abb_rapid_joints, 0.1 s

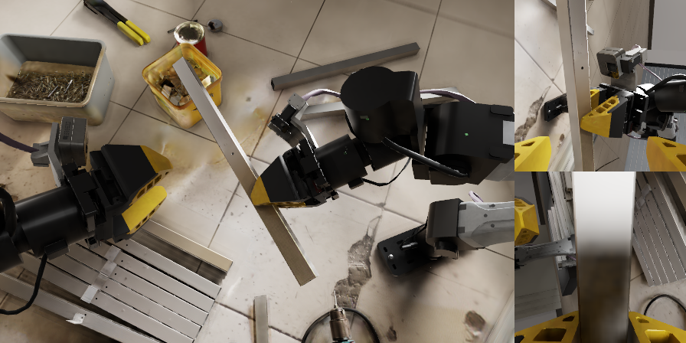R joints 52 60 49 -18 -32 71, 130 -85 252, 4 91 -41, 3 -41 -91, 22. L joints -58 71 66 -16 19 -82, 170 33 318, 20 -92 -35, 5 -35 94, 56. Camera 0 -12 683, 36 -17 -92, -36 -93 3
T_ROB_R: MoveAbsJ [52.5,60.3,48.8,-18.0,-31.5,70.9], vmax, fine, tool0;
T_ROB_R: g_MoveTo 22.4;
T_ROB_L: MoveAbsJ [-57.5,71.3,65.8,-16.1,19.2,-81.8], vmax, fine, tool0;
T_ROB_L: g_MoveTo 56.4;

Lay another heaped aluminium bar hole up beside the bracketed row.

T_ROB_R: MoveAbsJ [52.8,59.8,49.1,-17.7,-34.5,69.6], vmax, fine, tool0;
T_ROB_R: g_MoveTo 0.0;
T_ROB_L: g_MoveTo 57.5;
